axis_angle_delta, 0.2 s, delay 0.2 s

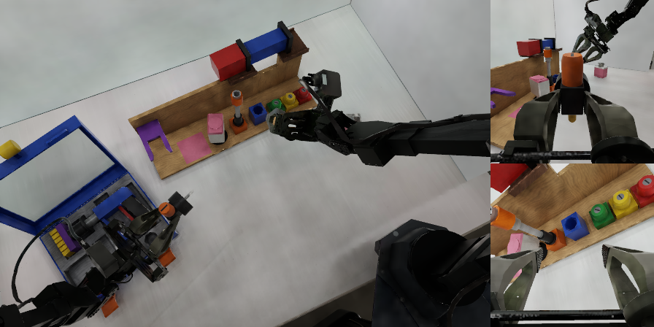R 411 -233 126, 72 10 -68, -33 -82 -47, 68. L 341 86 143, 29 -96 4, -96 -29 0, 26. Camera 153 15 763, 31 -17 -94, -51 -86 -1

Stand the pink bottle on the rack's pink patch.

right position: -3.4 -6.2 -0.2; rotation: -0.31 -0.73 -0.61 12.3; gripper: 6.8
left position: 0.0 0.0 0.0; gripper: 0.0
